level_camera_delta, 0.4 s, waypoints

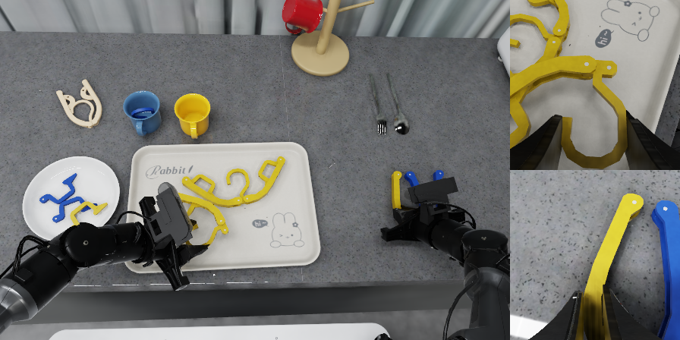R 343 725 282, -16 78 61, 96 0 27, 12. L -72 675 208, 62 71 32, 45 1 -89, 46. Camera 745, 5 89 46, 100 -6 0

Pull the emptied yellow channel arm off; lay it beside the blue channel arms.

R501499501500498500513 L499500501500500500455
